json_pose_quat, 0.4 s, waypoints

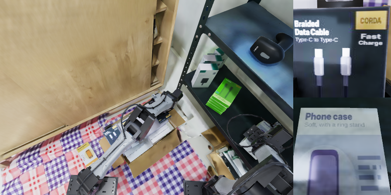R 229 -517 451, 42 -54 -74, -75 -66 5, 96. L 443 -49 248, 21 20 -96, 59 -81 -4, 87. Camera -8 31 1226, 49 1 -87, 4 -100 2
{"right": {"position": [0.229, -0.517, 0.451], "rotation": [0.173, 0.852, -0.375, 0.320], "gripper": 0.096}, "left": {"position": [0.443, -0.049, 0.248], "rotation": [0.065, -0.941, -0.305, -0.134], "gripper": 0.087}}

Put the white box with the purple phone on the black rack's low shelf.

{"right": {"position": [0.226, -0.521, 0.453], "rotation": [0.183, 0.848, -0.380, 0.319], "gripper": 0.074}, "left": {"position": [0.439, -0.048, 0.237], "rotation": [0.077, -0.940, -0.303, -0.138], "gripper": 0.061}}
